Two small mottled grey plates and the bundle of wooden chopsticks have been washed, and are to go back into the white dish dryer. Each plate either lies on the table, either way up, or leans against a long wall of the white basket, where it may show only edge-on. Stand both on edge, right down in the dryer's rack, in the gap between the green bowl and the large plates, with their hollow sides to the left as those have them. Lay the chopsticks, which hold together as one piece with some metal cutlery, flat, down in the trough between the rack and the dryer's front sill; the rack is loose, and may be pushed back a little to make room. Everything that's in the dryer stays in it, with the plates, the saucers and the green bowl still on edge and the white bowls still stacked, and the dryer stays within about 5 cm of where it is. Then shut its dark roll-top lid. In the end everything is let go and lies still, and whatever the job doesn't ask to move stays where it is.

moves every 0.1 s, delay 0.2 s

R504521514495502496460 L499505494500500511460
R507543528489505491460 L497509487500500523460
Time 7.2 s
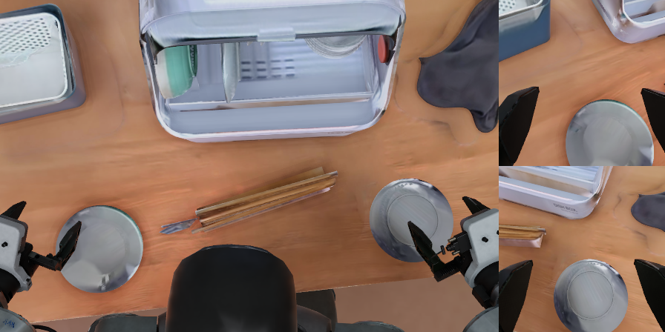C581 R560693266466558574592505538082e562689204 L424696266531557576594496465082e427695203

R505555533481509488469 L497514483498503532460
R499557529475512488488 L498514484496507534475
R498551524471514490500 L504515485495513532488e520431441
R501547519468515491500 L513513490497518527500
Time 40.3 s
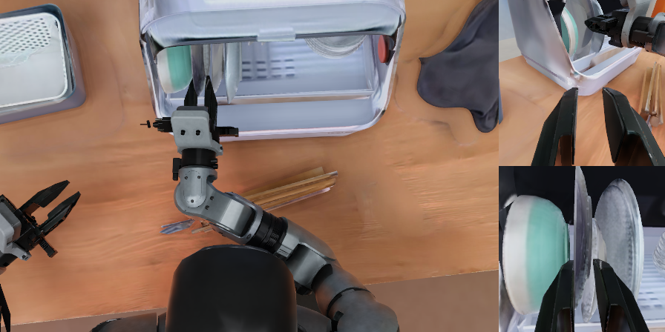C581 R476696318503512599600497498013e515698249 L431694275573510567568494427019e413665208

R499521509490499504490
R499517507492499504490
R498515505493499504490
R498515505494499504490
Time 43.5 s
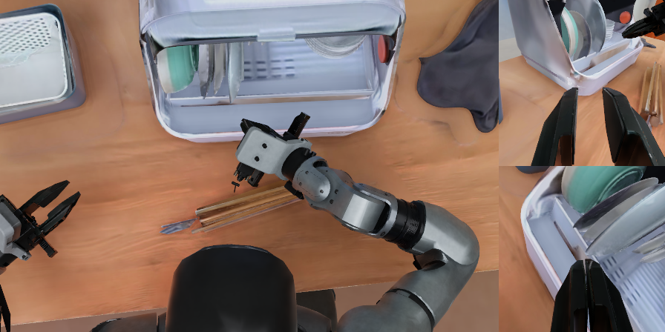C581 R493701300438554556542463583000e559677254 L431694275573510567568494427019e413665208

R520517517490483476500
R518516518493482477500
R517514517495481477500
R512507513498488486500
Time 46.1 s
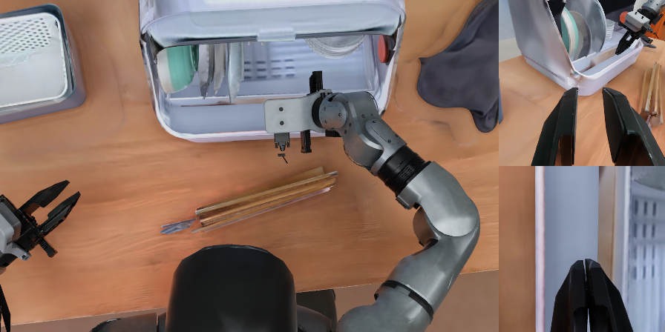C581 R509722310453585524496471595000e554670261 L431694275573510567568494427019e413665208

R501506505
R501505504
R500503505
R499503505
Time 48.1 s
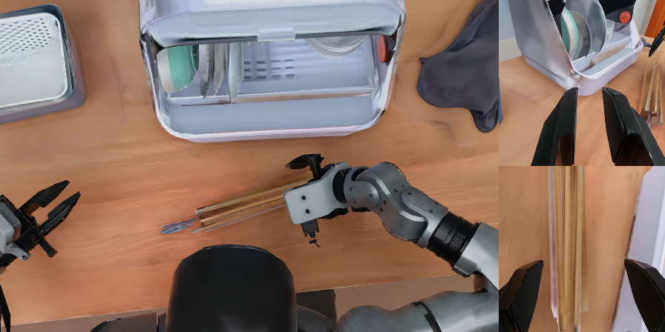C581 R511717274443581510471469590065e570664242 L431694275573510567568494427019e413665208

R499502496
R500503495
R500503495
R500503496
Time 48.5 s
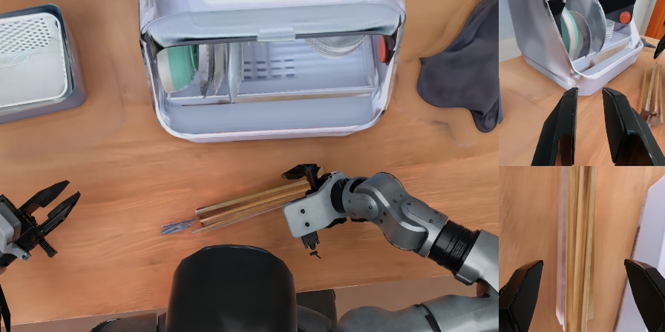C581 R510716274441580511469466589065e571664240 L431694275573510567568494427019e413665208

R501502497
R501502498
hold
hold
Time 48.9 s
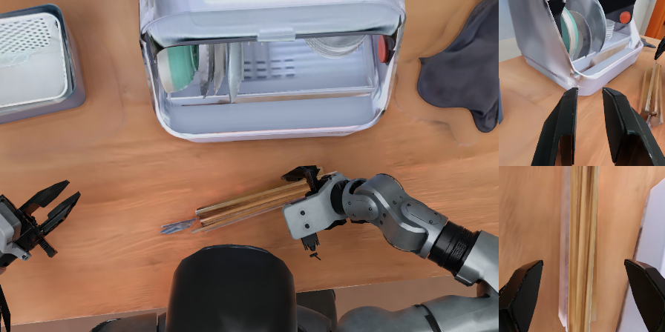C581 R510717273441580510469467589065e571664240 L431694275573510567568494427019e413665208

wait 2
R492510500
R483520500
R481526501
R485525503
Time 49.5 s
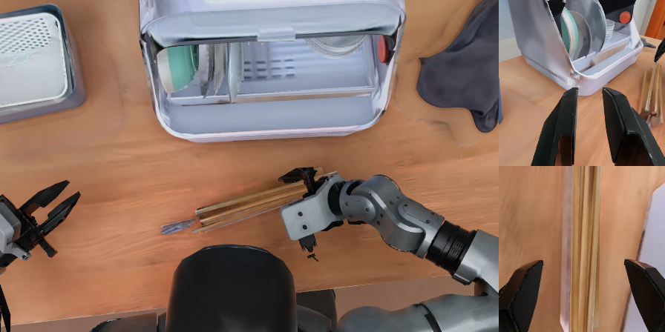C581 R506720272440579508469467589065e570668242 L431694275573510567568494427019e413665208

R487523504
R487522505
R493514504
R499506504
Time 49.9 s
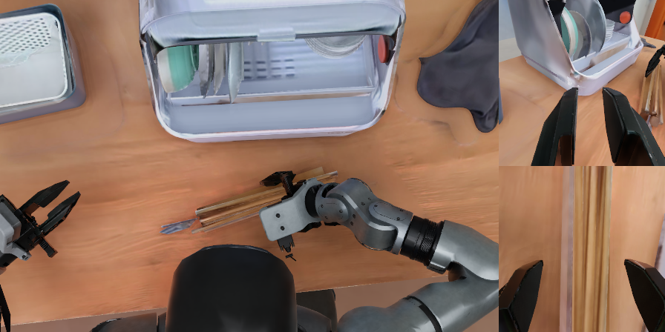C581 R500728273440580509470468590065e566675246 L431694275573510567568494427019e413665208

R501500503501500499460
R500499502501500500460
R499499501501499500460
R499499500501499500460
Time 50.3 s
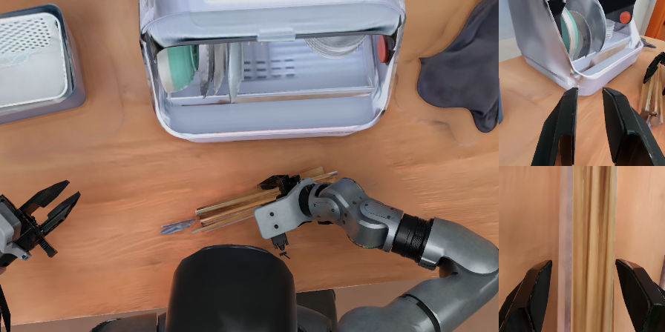C581 R500730274441580509470467590044e565677247 L431694275573510567568494427019e413665208

R500499500500499500460
R500499500500500500460
R500485500
R500471501
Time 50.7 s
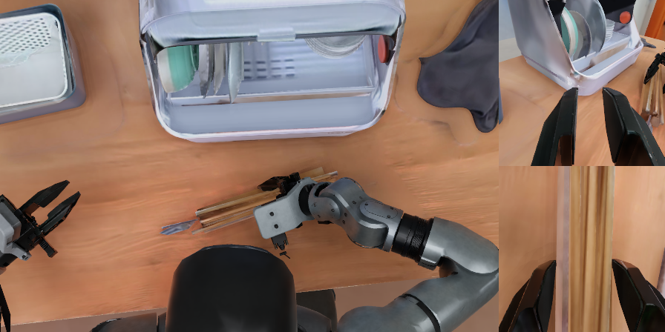C581 R500730273441580509469467589044e565676247 L431694275573510567568494427019e413665208

R504460511500504500490
R508458519499507499490
R513458534498513498490e500486506
R514458544498516498490e495488510
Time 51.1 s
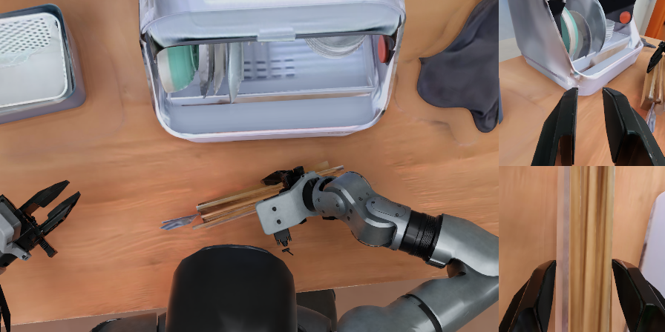C581 R502719277444582512472468590044e566672248 L431694275573510567568494427019e413665208

R517465556500519502490
R519471562502520505490
R513484541501513505490
R505490520501506503490
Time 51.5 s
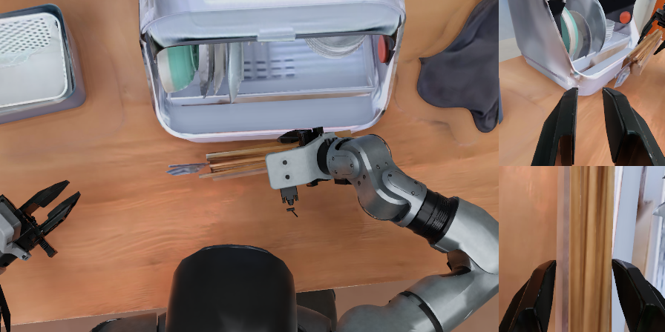C581 R508708291448583520487469594044e565668251 L431694275573510567568494427019e413665208

R501494506
R498494504
R499494504
R499495503
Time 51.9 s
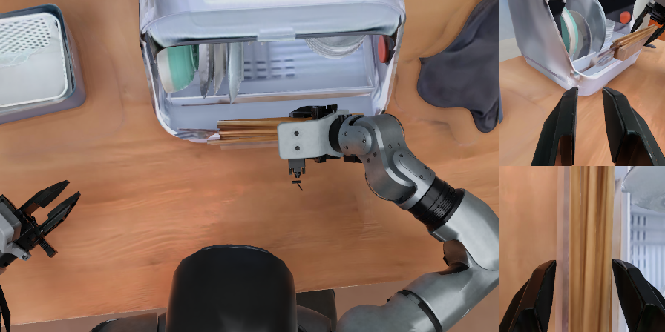C581 R510706298448582524495469595044e564668252 L431694275573510567568494427019e413665208

R499496502
R499497502
R500498501
hold
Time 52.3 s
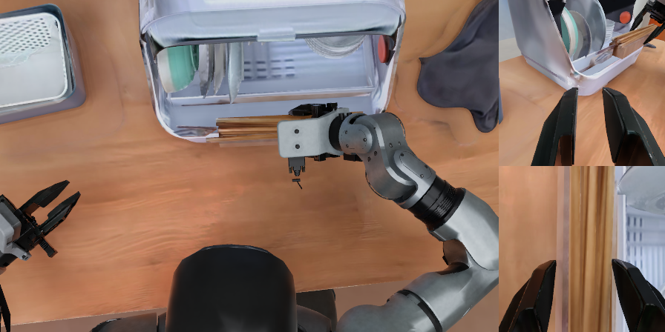C581 R510705299447581525496468595044e564668252 L431694275573510567568494427019e413665208

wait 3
R500506507
R499512514
R500518518
R501519517
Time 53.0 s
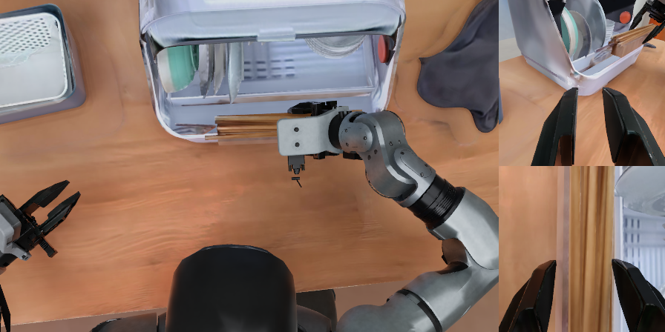C581 R509706301446580525497468595044e563668253 L431694275573510567568494427019e413665208

R501518514
R501517511
R501516507
R501515505
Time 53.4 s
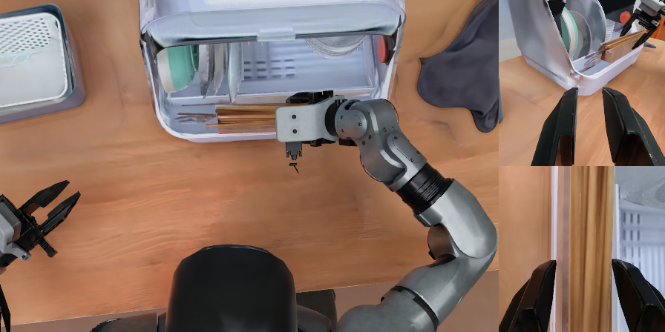C581 R510712306446580525497468595044e560672255 L431694275573510567568494427019e413665208

R501511501
R501507499
R500503499500500499514
R500502499500500499508
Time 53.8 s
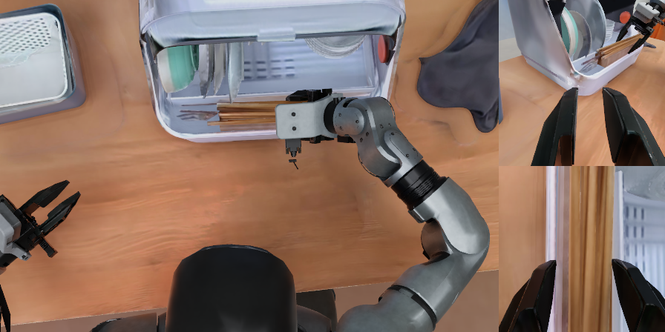C581 R510715307446580526497468595044e559673256 L431694275573510567568494427019e413665208

R500502499500500499505
R500504497
R500503498
R500503498
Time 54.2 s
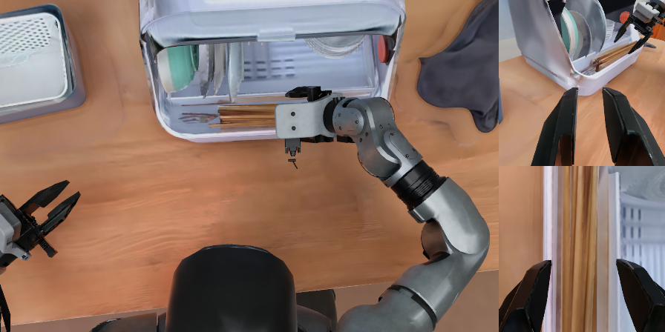C581 R510715308446580527497466594052e559673256 L431694275573510567568494427019e413665208

R505494496
R510484494
R511476495502500501489
R507471497504499503489
R500469501514499503494
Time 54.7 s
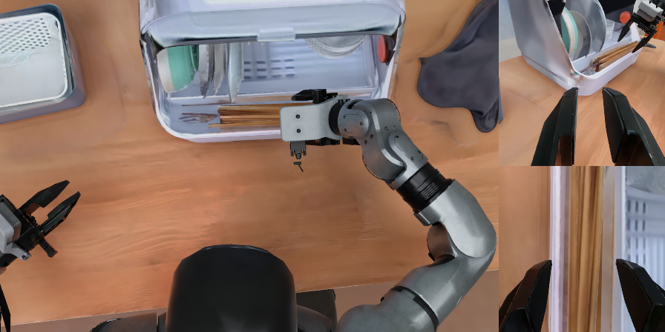C581 R513712306449582526496468595046e562671254 L431694275573510567568494427019e413665208

R495468505522500503500
R489467507529500502500
R489466510532501502500e506504490
R488464509533501501500e505506492
